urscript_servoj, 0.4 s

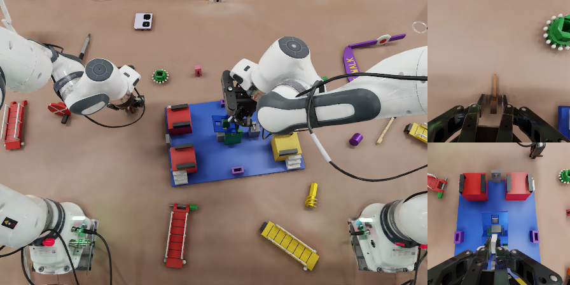R joints 15 6 39 -134 16 152 -58, 315 -43 173, -4 31 -95, 99 15 1, 10. L joints -24 16 3 -148 37 172 -67, 426 341 19, 17 3 -99, 16 -99 -1, 32. Camera -94 15 1027, 35 1 -94, 1 -100 -1
servoj([0.2542, 0.1054, 0.6795, -2.3321, 0.2739, 2.6483, -1.0108]) # right
rq_move(224) # right
servoj([-0.4260, 0.2774, 0.0523, -2.5769, 0.6522, 2.9999, -1.1779]) # left
rq_move(160) # left

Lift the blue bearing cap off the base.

servoj([0.2417, 0.0780, 0.6978, -2.3259, 0.3489, 2.6371, -1.0612]) # right
rq_move(254) # right
servoj([-0.3636, 0.1679, -0.0323, -2.6219, 0.5210, 2.9346, -1.0695]) # left
rq_move(159) # left
